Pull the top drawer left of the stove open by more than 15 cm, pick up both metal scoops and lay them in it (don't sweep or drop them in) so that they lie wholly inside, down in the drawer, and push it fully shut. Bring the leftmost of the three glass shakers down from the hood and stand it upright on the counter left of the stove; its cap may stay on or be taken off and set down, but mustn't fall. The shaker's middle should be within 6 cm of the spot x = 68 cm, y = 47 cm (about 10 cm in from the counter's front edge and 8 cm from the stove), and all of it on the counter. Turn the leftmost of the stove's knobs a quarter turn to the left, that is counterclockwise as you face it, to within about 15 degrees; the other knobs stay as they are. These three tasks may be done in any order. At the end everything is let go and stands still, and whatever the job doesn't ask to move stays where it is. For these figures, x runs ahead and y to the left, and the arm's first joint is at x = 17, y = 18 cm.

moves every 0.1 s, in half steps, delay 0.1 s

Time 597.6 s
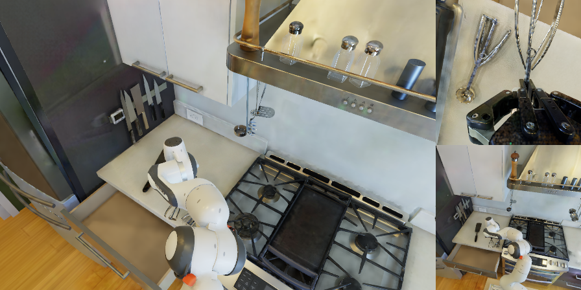C545 R460775440501600500403500525009e496679329

hold
hold
hold
hold
hold
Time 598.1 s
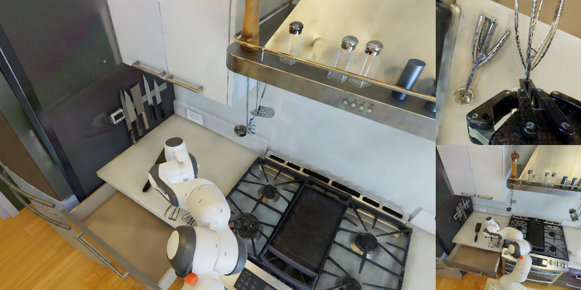C545 R460775440499600500403499525009e496679329

hold
R477500492500494500491
R455500484500486500491
R429502474499480498491
R413506466499474498491
R406508460499472498491
R431508467501478497491
R436508470501478497491
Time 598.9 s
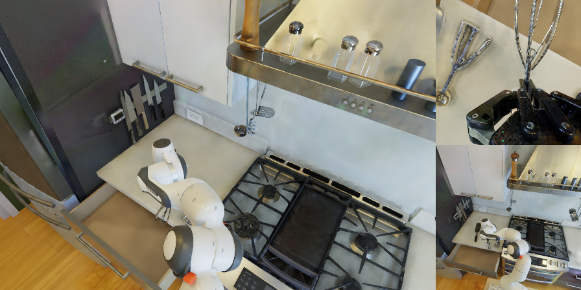C545 R445775436498600499401498513009e494679330

R436508470503476497491
R428508466503472497491e471486497
R442508474503478497491e474486495
R438508473505478496491
R433506473505476496491
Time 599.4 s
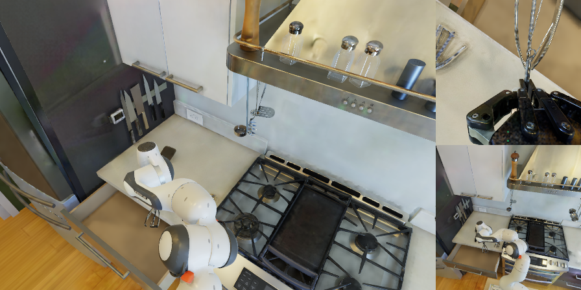C545 R431776431498600498400498499009e491679332

R425504470505474496491
R440504474507478495491
R438504473507478495491
R436506474507476495491
R429506473507472495491
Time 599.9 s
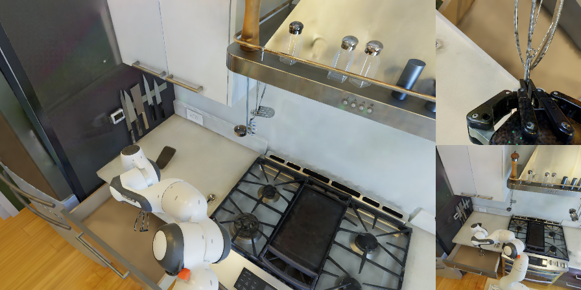C545 R417776426498600497401497485009e487678334

R442506478507478495491
R440512479507476495491
R438518480507474495491
R431524478507472495491
R446526483507478495491e475506512
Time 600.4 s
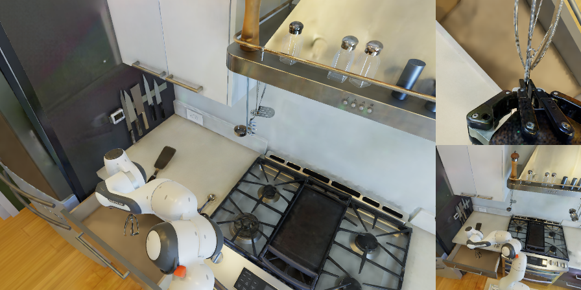C545 R403776421498600497404497471009e482679336

R457550489506482498491e478514520
R471572499507486497491
R475592502507486497491
R482578503506488500491
R486584503506492500491
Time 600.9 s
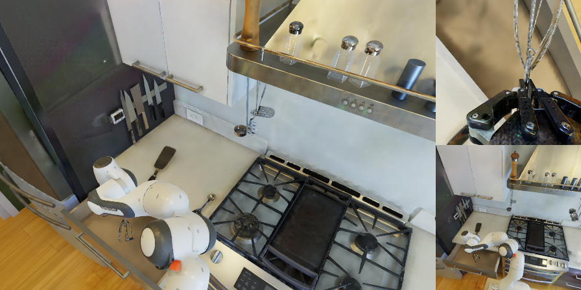C545 R395785417500600497408499462009e477681339

R494588507506496500491
R499598509506498500491
R500582504506500500491
R496586501506502500491
R496588501508502499491
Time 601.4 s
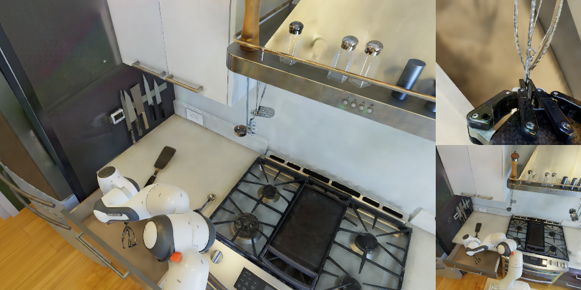C545 R394800417499600496409498459009e477688345

R496596501508502499491
R496580501508502499491
R496584500506502500491e483528522
R494586502506502500491e481530523
R498588505508502499491
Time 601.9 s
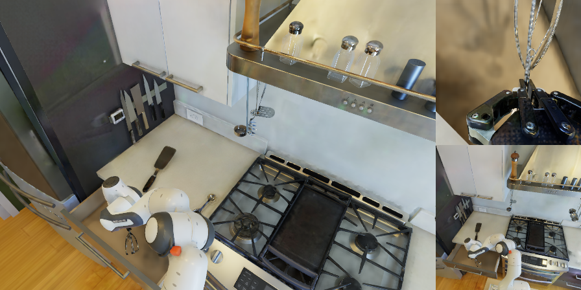C545 R394815417499600496409498459009e475695350

R496574506508502499491
R492566507508502499491
R492558507509502501491
R493552509509502501491
R495546509507502501491
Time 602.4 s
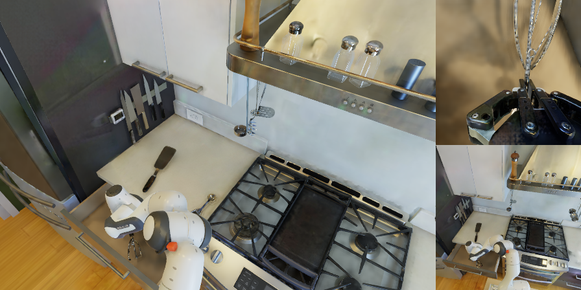C545 R394828417500600497409499459009e473700354

R494536507506502500491
R494530507506500500491
R492526507508500499491
R494524507508500499491
R494524507509502501491
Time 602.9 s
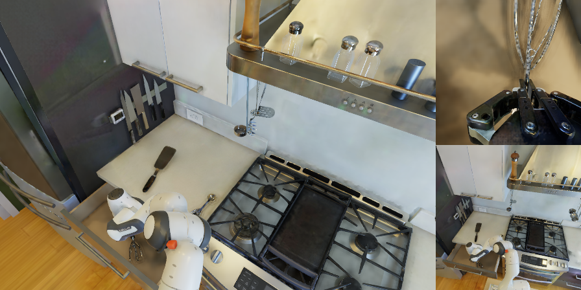C545 R394834417500600496409498459009e472704356

R494526507509502501491
R496522506507502501491
R495516504506502500491
R493510505506502500491
R493506505508500499491
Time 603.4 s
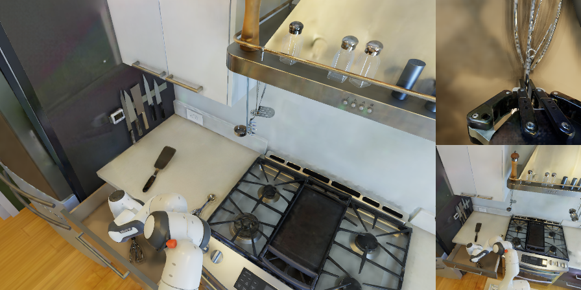C545 R394837417500600496409498459009e471706357

R495504504508500499491
R497504503508500499491
R498504501
R499504498
R500502496
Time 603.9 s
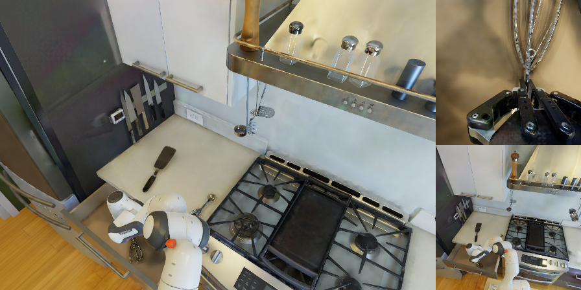C545 R393837418500600499409500459009e471706357

R502502495
R502500495
R502500495
R503500497
R504498499
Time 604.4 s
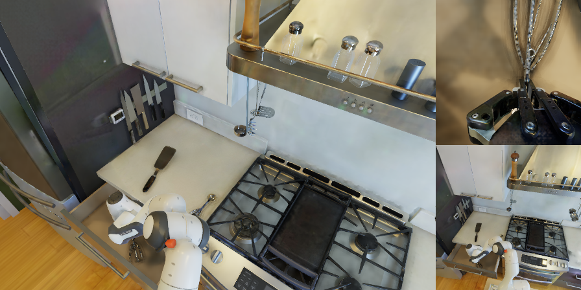C545 R393838418500600500409500459009e471706357

R504498500
R504496500
R504496500500500500526
R504496500500500500526
R504496500500500500526
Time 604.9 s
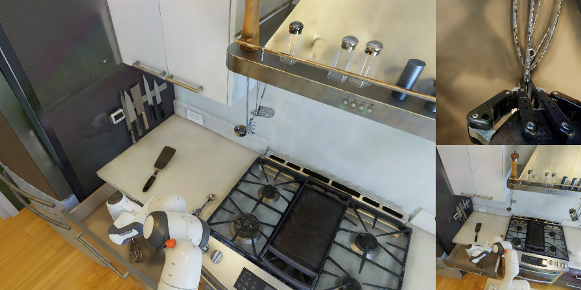C545 R393838418500600500409500459014e471706357

R502496499500500500515
hold
R499496498
R499496498
R499496498
R499496498
R500496500
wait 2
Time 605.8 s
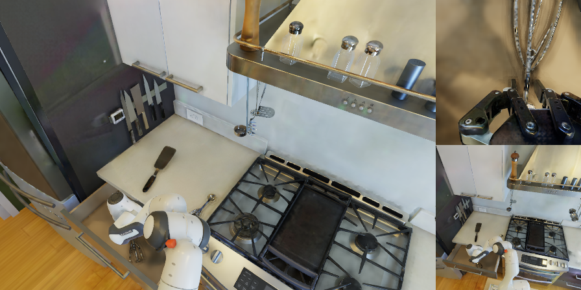C545 R393838418500600500409500459035e471706357

R502474499
R501452497
R501408497
R507372495
R512346491495504498500
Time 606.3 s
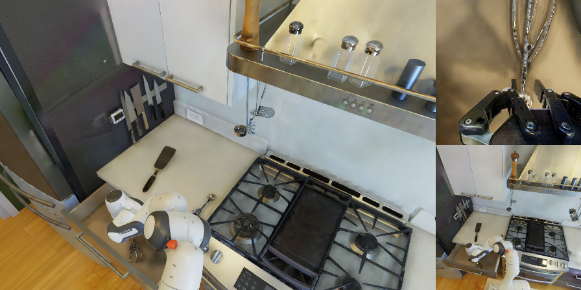C545 R392830419499600502409500459035e472702355

R514334488495504498500
R522334485495512498500e501392422
R528338484495520498500e495394418
R537342485495526498500
R542342487495530498500
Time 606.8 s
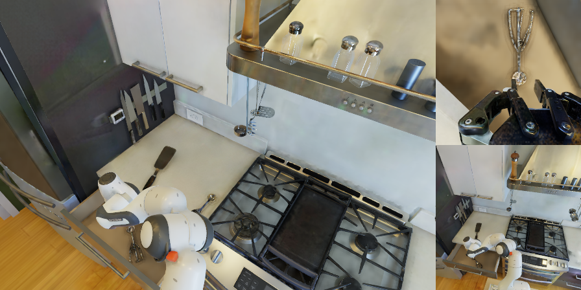C545 R395798419500600502405500469035e475684342

R565356495496538500520
R587368502496544501520
R598406508497544503520
R601438511497540503507
R595460511497536503500
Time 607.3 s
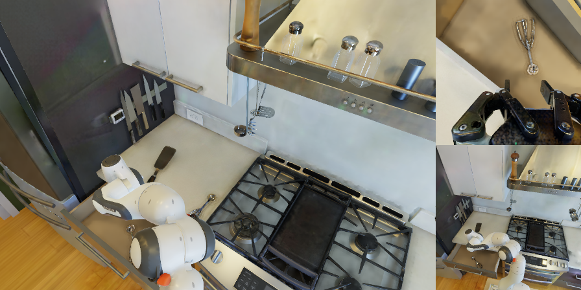C545 R408778419502600501401502489055e476672329

R561472508498528505500e491476462
R554476511499526507500e491480467
R556476516500526506500
R570476524502528506500
R557476524502524506500
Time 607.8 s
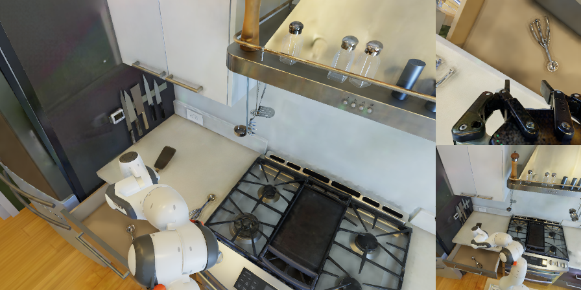C545 R425776420503600499400503506055e477668322

R562476527503526507500
R563476529503526507500
R572476529503528507500
R556476527505524507500
R559476528505524507500
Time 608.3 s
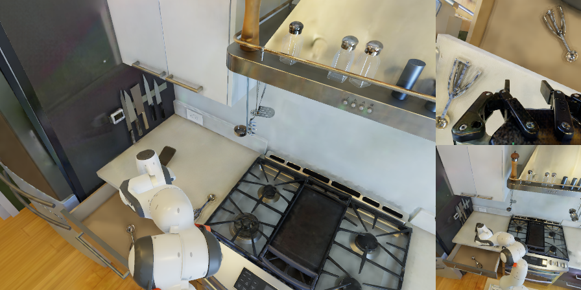C545 R440776422503600498402504521055e479667319

R561476529505526507500
R570476530505528507500
R554476528506524509500
R558474531506524509500
R562474531506526509500
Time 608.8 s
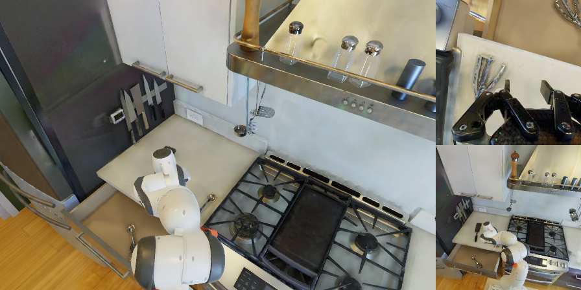C545 R455777425503600498406504534055e481666318

R572474534505530507500
R556472533505524507500
R558472537506524509500
R561474538506524509500
R566478540504526509500
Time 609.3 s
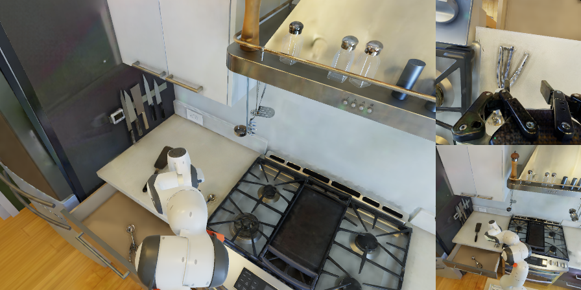C545 R470777426504600498413504549055e483667317

R554480539504522509500
R540496536504518511500e516512517
R522508534503512512500e518516523
R512518534503510512500
R502520536503506512500
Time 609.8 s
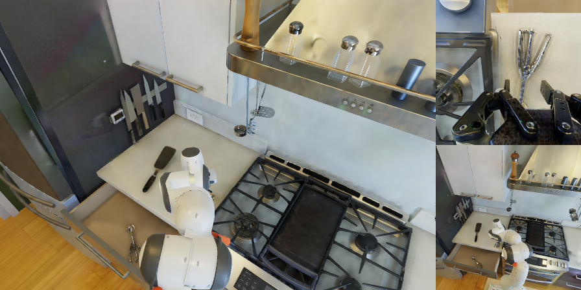C545 R482778427505600498418505557055e485667317

R493520537503506514500
R491518538504504511500
R493516537504504511500
R495516536504504509500
R498516538504504509500
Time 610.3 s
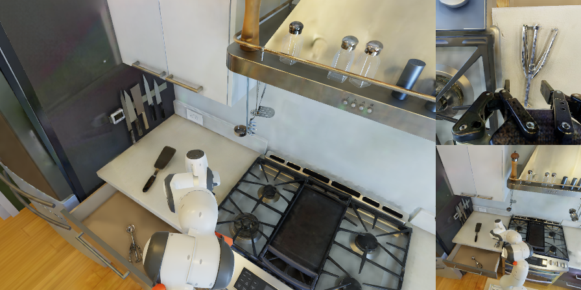C545 R484781428504600498419504559055e487668318

R500516537504504509500
R496512538503502507500
R493508537503502507500
R491504538505500507500
R490502539505500507500
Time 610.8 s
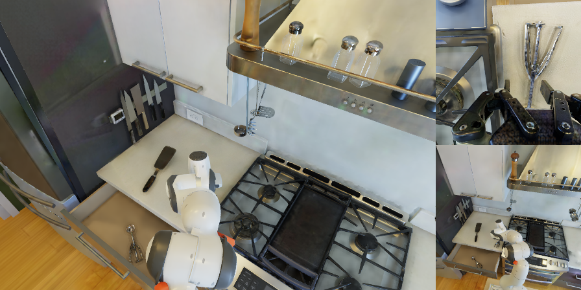C545 R485783428502600498420503560055e488669319

R491500538504500505500
R491502536504500505500
R492502533504500505500
R496502527
R500500517
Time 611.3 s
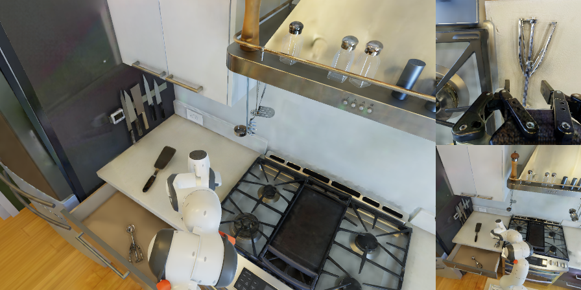C545 R484783431501600500420501560055e489670321

R503498507
R503496501
R500496496
R500496494
R500496494
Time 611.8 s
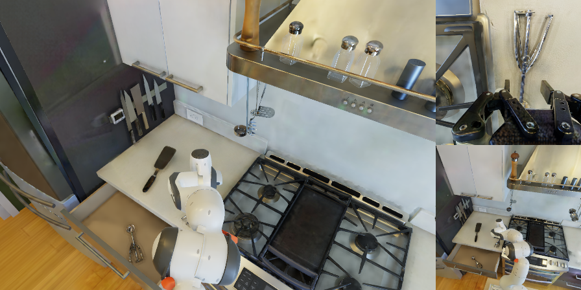C545 R484784433499600500420499561055e490672322

R501496493
R501496493
R501496493
R501496493
R501496493
R504508499
R509518505499502498500
R507530506
R504542505
R498546505
R495546509
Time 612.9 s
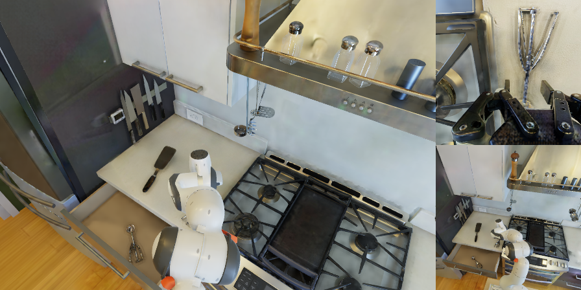C545 R486786433502600500421502561055e491672323

R494540511
R494534513
R494526513501500504492
R496522510501500504492
R496518510501500504492
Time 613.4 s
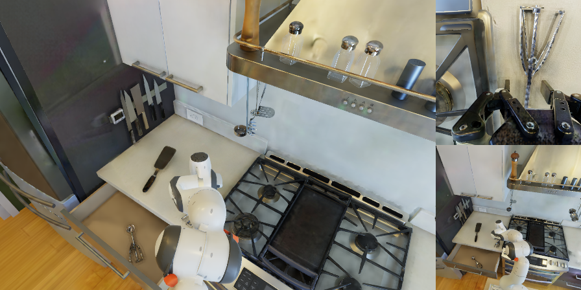C545 R486789433502600499420502561048e492674324

R496518512
R496518512
R496516510
R497512508
R499506507
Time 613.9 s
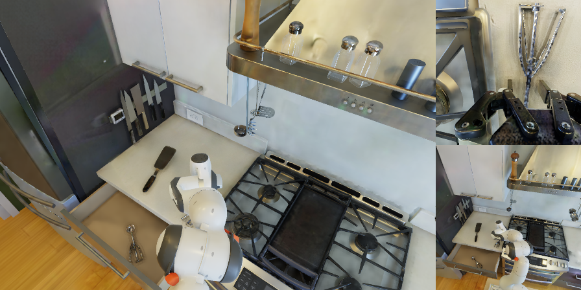C545 R485791433501600500420501561047e492674325

R500500506
R500494506
R500494504500502500492
R500496500500500500492
R500498496498500501492
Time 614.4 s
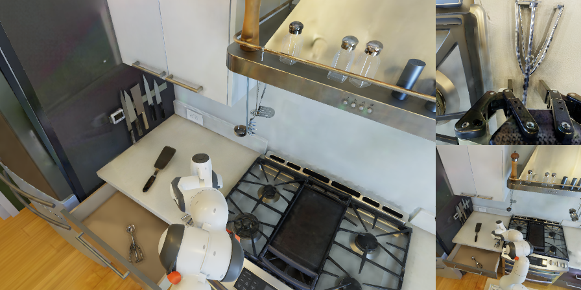C545 R485791435500600500421500561043e493675326

R500500496
R500500496
R500500496
R500500496
hold
hold
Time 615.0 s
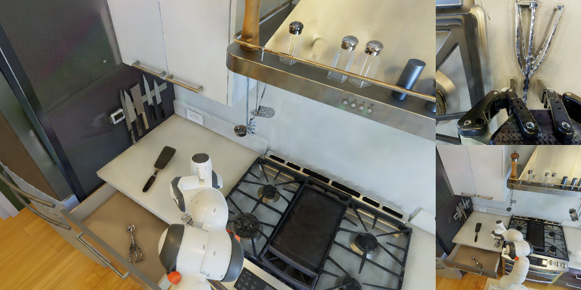C545 R485791434500600500421500561039e493675326

hold
R500498500500500500489
R500498500500500500489
R500500500500500500489
R499500498
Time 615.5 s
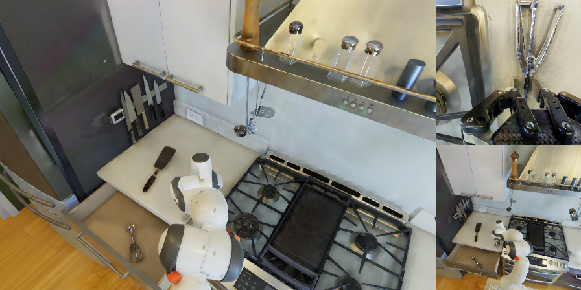C545 R485791434500600500421500561028e493675326

hold
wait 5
R497500499500500500473
R497500499500500500473
R497500499500500500473
R497500499500500500489
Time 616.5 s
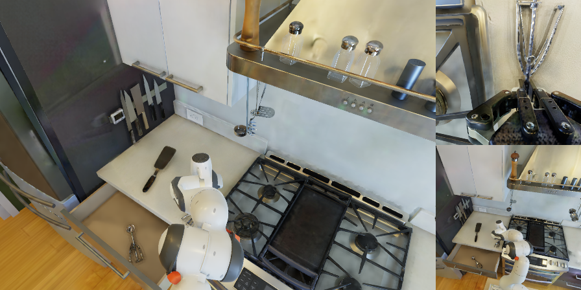C545 R485791434500600500421500561010e493675326

R497500499500500500491
R497500499500500500491
R499500498500500500491
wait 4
R499478498
R499456498
R499414498
R502372499
R506384498
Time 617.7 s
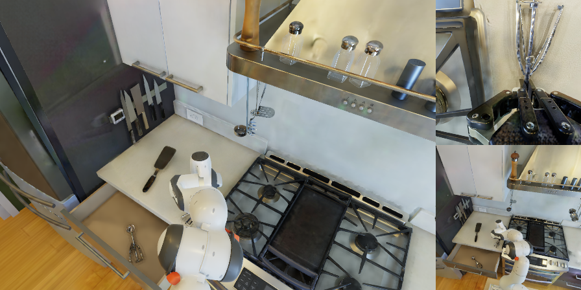C545 R484788435499600499421500562009e492674325

R510414494
R510454492
R507480491
R506490493
R506492493
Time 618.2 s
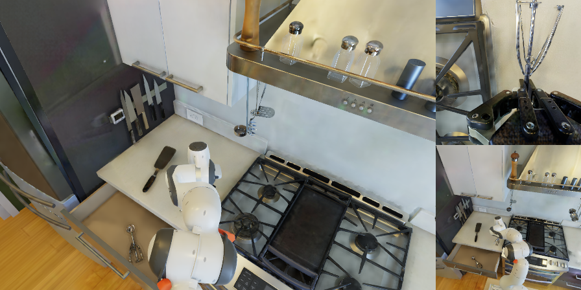C545 R484776435501600500421501562009e488671322

R506492493
R504492494
R500492496
R499494496
R499496496
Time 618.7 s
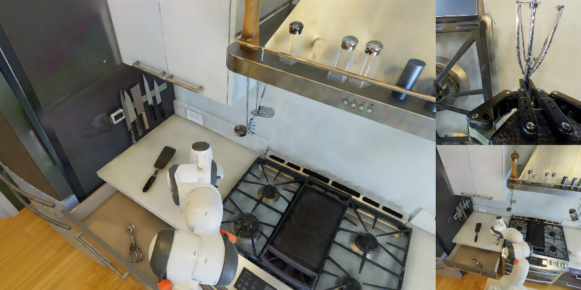C545 R485776435499600500421500561009e489670321

R501496497
R501498497
hold
hold
hold
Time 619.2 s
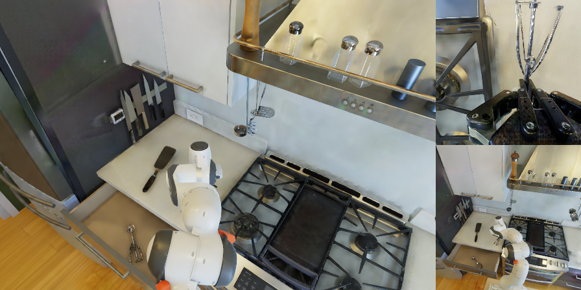C545 R485775434500600500421500561009e488670320

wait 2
R486502493501492502491
R469502482501484502491
R446502468500472500491
R429500457502464499491
R434498460504466499491
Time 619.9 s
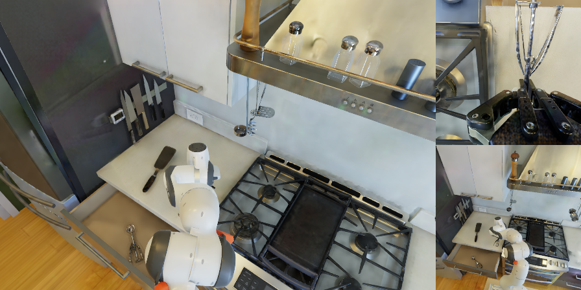C545 R479776430498600498415500552009e486668319

R433498456505464496491
R435498455505462496491
R444498462505466496491
R439498460506464498491
R435496461506462498491
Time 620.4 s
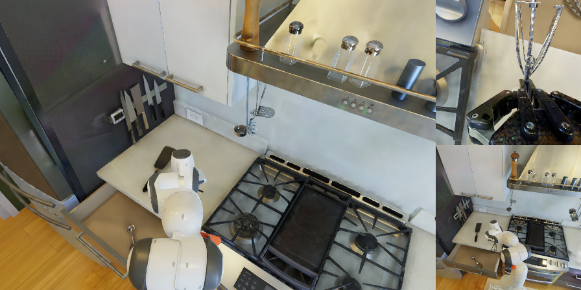C545 R466776422498600497406499533009e479664314

R444494467507466497491
R441494466507464495491
R436492463507462495491
R442490469507466495491
R440490468509464494491
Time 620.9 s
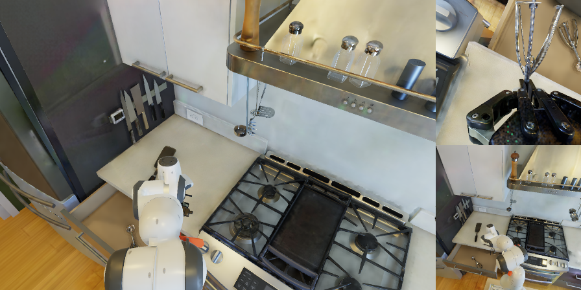C545 R453778413497600496401497511009e468661308

R436488470510460494491
R442488474510464494491
R435486472510462492491
R428486471509460494491e439498449
R432484476509462494491e452498457
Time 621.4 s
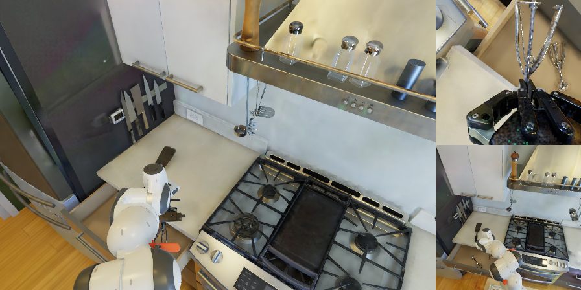C545 R441779405498600496401498489009e456659300

R429496474509462496491
R428506475508462499491
R432514476508464499491
R447536485506472500491
R458556493507478501491
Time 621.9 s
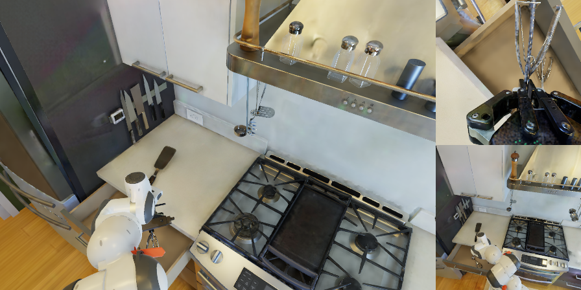C545 R430782397500600497405499468009e450659296

R466574501507482501491
R471558507505484502491
R467566515501490508491
R464572523500494511491
R461586526501498513491
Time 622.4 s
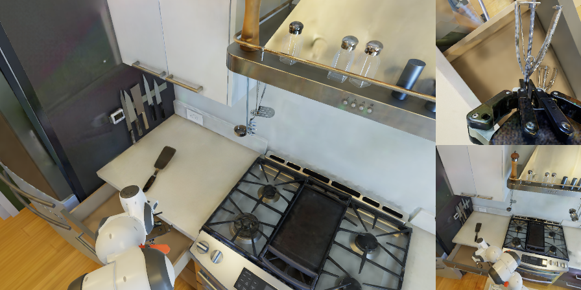C545 R430793393507600500409506460009e455660301

R453572523500498517491
R452582519499498518491
R454586519500498515491
R457592522502498510491
R455572522504498509491
